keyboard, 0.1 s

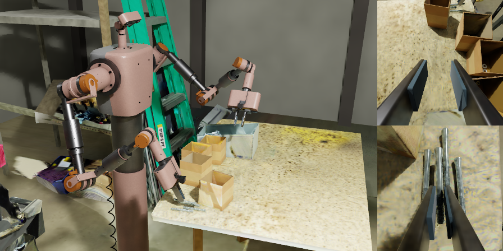R -31 821 1404, 43 89 -13, -27 -1 -96, 9. L 234 629 1752, -25 77 -59, -93 -1 38, 27. Camera 862, 0 34 94, 100 0 0

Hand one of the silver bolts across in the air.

R> d5 r25 s1 q1 j1 x9 L> w1
